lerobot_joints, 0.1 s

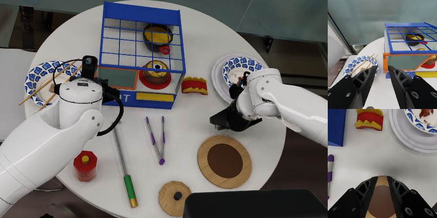R joints -29 -29 10 -98 130 44 -55, 421 -256 50, 23 0 -97, 0 -100 0, 21. L joints 66 -49 -52 -114 -78 37 58, 520 134 163, 82 -7 -57, -9 -100 0, 24. Camera 5 141 856, 50 -23 -83, -13 -97 19
{"right_j1.pos": -29.3, "right_j2.pos": -29.5, "right_j3.pos": 9.7, "right_j4.pos": -98.3, "right_j5.pos": 130.3, "right_j6.pos": 44.1, "right_j7.pos": -55.4, "right_grip.pos": 30, "left_j1.pos": 66.2, "left_j2.pos": -49.2, "left_j3.pos": -51.7, "left_j4.pos": -113.8, "left_j5.pos": -78.1, "left_j6.pos": 37.2, "left_j7.pos": 58.1, "left_grip.pos": 34}

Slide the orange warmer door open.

{"right_j1.pos": -29.7, "right_j2.pos": -29.8, "right_j3.pos": 9.4, "right_j4.pos": -97.8, "right_j5.pos": 129.5, "right_j6.pos": 43.9, "right_j7.pos": -54.7, "right_grip.pos": 64, "left_j1.pos": 68.7, "left_j2.pos": -47.2, "left_j3.pos": -53.6, "left_j4.pos": -120.4, "left_j5.pos": -81.6, "left_j6.pos": 37.9, "left_j7.pos": 63.1, "left_grip.pos": 34}
